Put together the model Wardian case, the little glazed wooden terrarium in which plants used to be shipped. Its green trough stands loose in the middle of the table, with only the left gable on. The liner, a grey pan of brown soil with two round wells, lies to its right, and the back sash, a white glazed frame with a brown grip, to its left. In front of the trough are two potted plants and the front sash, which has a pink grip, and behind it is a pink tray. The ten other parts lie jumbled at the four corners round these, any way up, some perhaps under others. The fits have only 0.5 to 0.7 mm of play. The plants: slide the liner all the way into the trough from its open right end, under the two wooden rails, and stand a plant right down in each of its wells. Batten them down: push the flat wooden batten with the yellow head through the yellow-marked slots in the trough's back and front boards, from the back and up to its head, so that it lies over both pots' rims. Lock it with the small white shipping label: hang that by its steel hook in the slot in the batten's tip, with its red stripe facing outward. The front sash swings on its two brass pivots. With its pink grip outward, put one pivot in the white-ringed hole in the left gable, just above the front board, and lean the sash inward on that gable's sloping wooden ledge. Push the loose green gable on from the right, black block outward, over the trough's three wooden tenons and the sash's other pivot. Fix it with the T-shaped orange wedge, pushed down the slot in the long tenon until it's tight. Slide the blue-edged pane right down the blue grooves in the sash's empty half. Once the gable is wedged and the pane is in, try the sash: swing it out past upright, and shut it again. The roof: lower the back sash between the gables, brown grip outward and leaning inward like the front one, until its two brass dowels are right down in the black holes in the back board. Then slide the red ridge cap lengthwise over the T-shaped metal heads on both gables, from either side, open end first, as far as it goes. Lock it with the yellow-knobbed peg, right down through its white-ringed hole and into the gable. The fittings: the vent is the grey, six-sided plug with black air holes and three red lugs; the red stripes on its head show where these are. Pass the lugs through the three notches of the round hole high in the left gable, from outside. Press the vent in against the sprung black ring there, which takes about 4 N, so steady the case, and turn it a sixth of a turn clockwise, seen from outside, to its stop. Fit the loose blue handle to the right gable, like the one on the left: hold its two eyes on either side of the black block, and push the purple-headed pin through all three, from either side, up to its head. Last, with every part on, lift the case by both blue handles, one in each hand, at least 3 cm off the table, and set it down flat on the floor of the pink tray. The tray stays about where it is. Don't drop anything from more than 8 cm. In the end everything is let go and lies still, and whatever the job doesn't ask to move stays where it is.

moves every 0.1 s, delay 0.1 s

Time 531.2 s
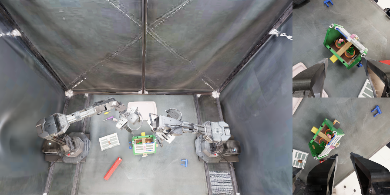C564 R520732303510599501570494429021 L485750318553574459440499420061

R493502496515482498500
R491502496515483498500
R490503496515483497500
R489503495515483497500
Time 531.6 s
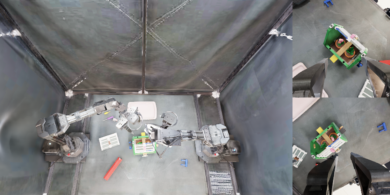C564 R518733300511597523585503447021 L485750318553574459440499420061

R488504494515483497500
R488505493515483497500
R486507492516482497505
R485510491516483496505
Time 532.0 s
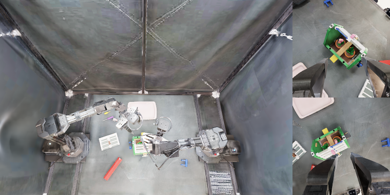C564 R514735297507591540594507467023 L485750318553574459440499420061

R484515490517483495500
R483518490517483495500
R482526489516484495500
R481531489515485496500
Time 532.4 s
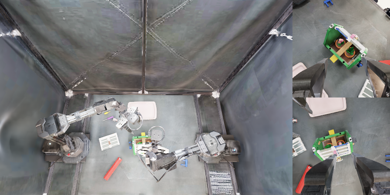C564 R508741292502582557599506488025 L485750318553574459440499420061

R485527492512488497500
R488528495509491498500
R489533497508492498500
R488538496508492498500
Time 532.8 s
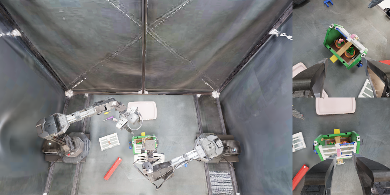C564 R503753289498576566600503500025 L485750318553574459440499420061

R491527497506494498500
R494526500504496499500
R497527503503497499500
R497528503502497499500
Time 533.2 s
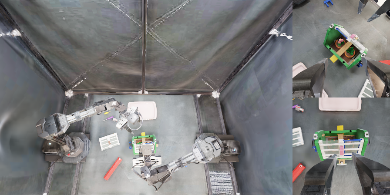C564 R501762288496573568600501505025 L485750318553574459440499420061

R498524503502498499500
R498519503
R499516505
R500512506
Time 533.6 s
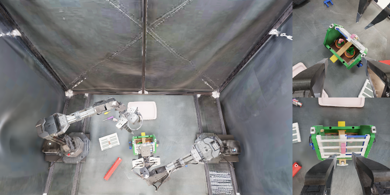C564 R500771288495572569600500507025 L485750318553574459440499420061

R500510507
R500509507
R500509508
R500508508
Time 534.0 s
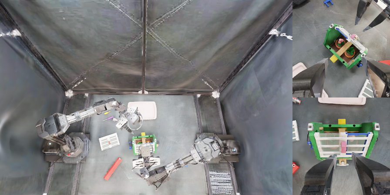C564 R500774288495572569600500508025 L485750318553574459440499420061

R500508509
R500505508
R500502507
R500501506
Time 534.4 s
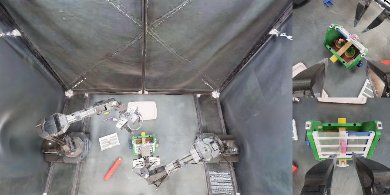C564 R500776289495572569600500508025 L485750318553574459440499420061

R500500506
R500500506
R500499505
R499499503
R500499502
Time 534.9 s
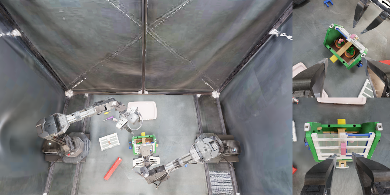C564 R500777290495572569600500507025 L485750318553574459440499420061

hold
hold
hold
R499498500
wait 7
R499502504
R499505507
R500507508
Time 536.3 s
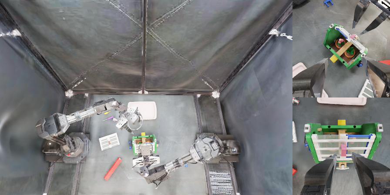C564 R500777291495572570600500508025 L485750318553574459440499420061

R501506506
R501505505
R502506505
R501507507
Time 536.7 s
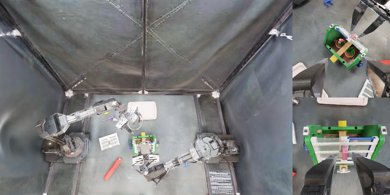C564 R500779293495572570600500508025 L485750318553574459440499420061

R501507508
R501505505
R502503503
R502502501
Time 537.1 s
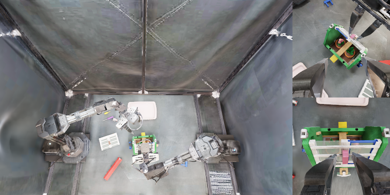C564 R499781295495572570600500507025 L485750318553574459440499420061

R502501501
R502502501
hold
hold
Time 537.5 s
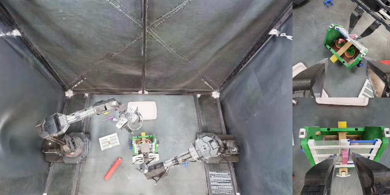C564 R500781295495572570600500507025 L485750318553574459440499420061

hold
hold
hold
R500498499499500501475
R500499500500500500475
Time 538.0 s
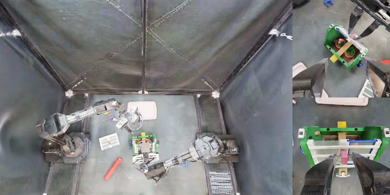C564 R500781295495572570600500507019 L485750318553574459440499420061

R500500500500500500488
R500500500500500500491
R500500500500500500491
R500500500500500500491
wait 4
R500499497504500500491
R501499495508500500491
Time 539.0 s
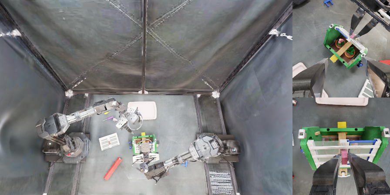C564 R500781295495572570600500507010 L485750318553574459440499420061

R500499494512500501491
R499499492515499501491
R499499491516499501491
R499499492517500501491
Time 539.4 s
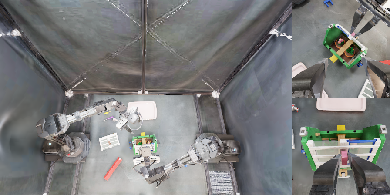C564 R501780293494561579600501507010 L485750318553574459440499420061

R499499491517500501491
R499499492517500501491
R499500492517500501491
R498500492517500501491
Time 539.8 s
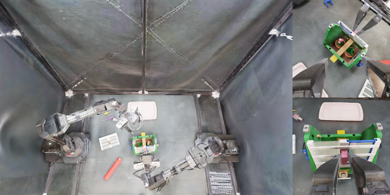C564 R501780290493547588600501507010 L485750318553574459440499420061

R499501492517500501491
R499501492517499501491
R499502492517500501491
R499502492517500501491
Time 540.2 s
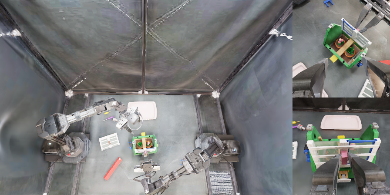C564 R501780288493530595600502507010 L485750318553574459440499420061

R499503492517500500491
R499503492517500501491
R499503492516500501491
R499503493514500500491
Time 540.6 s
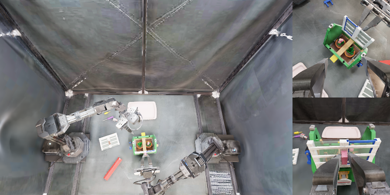C564 R501781285492512599600502507010 L485750318553574459440499420061

R499502496509500500491
R499502497505499500491
hold
hold
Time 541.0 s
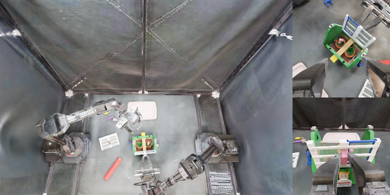C564 R501782284492503600600502507010 L485750318553574459440499420061

hold
hold
hold
hold
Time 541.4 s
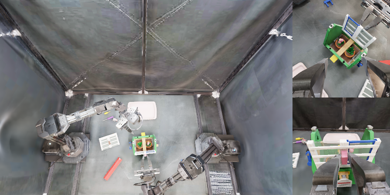C564 R501782284492502600600502508010 L485750318553574459440499420061

hold
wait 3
R500500502496500499491
R499499505492501499491
R500498507487501498491
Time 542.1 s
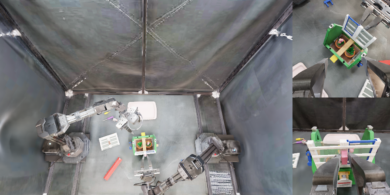C564 R501782284492502600600502508010 L485750318553574459440499420061

R500497508483501497491
R499497509482500497491
R500498509483500498491
R501499509483500498491
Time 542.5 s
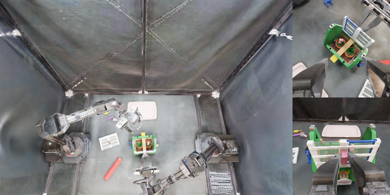C564 R501781286493518598600501507010 L485750318553574459440499420061

R501498509483500498491
R500499509482500498491
R500499509482500498491
R501500509483500498491
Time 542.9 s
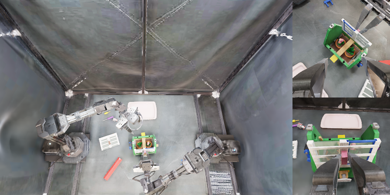C564 R500780289494537593600501507010 L485750318553574459440499420061

R501500509483500498491
R501501509483500498491
R501501509483500498491
R501501508483500498491
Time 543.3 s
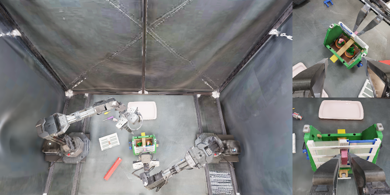C564 R500780291495553584600500506010 L485750318553574459440499420061

R501502508483500498491
R501502508485500499491
R501502506486499499491
R501501504491500499491
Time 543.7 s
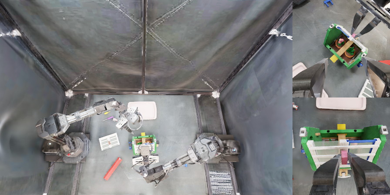C564 R500781294496569573600500506010 L485750318553574459440499420061

R501500502495500500491
R501500502
hold
hold
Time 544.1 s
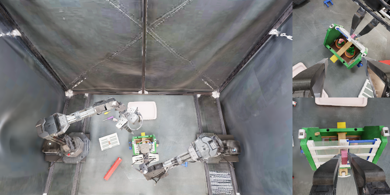C564 R500781295496571571600499506010 L485750318553574459440499420061

hold
hold
hold
hold
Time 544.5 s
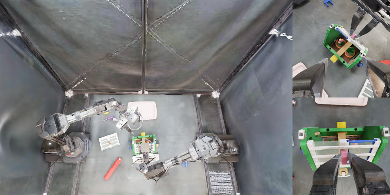C564 R500781295496572570600500506010 L485750318553574459440499420061

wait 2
R500500500
hold
R499500499500499500514
R500500499500500500513
R499499500500500500510
R500499499
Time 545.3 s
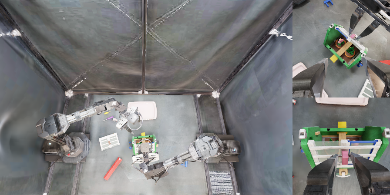C564 R500781295495572569600499507021 L485750318553574459440499420061

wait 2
R501493491 L493511495503502503500
R501485484 L486521490506504506500
R504483485499498499500 L479527486508506508500
R507483489497496498500 L475529482509508508500
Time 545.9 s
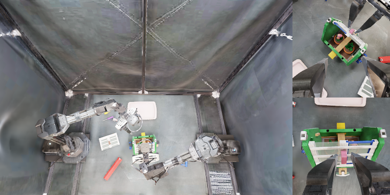C564 R501778293497572570600498506022 L482756317548579461438500422061

R509484494496496498500 L474529483510508508500
R512485499495496498500 L472529486510509508500
R515488503495495496500 L471529488511509508500
R515490505495494496500 L472527489510509508500
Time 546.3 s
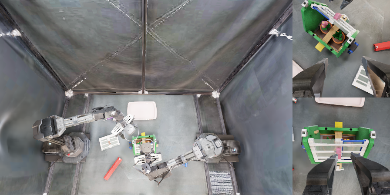C564 R503773292496575566599496511022 L474764312537586466432501427061

R518491508495493496500 L471527490510509508490
R522491511494493495500 L469528491511510508490
R522492510494493496500 L472525493510510507494
R527493512492492495500 L471525494510510507492
